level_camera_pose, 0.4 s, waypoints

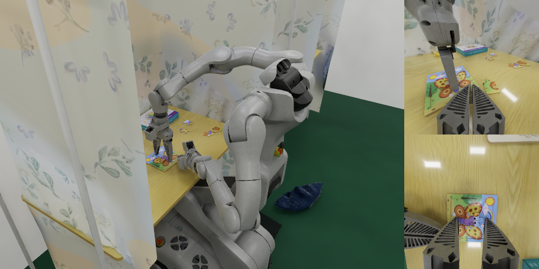R -194 1041 1335, -1 100 1, -81 -1 58, 77. L -109 1041 1322, -36 49 79, 91 0 41, 4. Camera 1061, 0 56 83, 100 0 0
R452760584499600501419499558077 L473760581464549579591500541004

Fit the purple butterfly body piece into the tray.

R452759584500600500419500559079
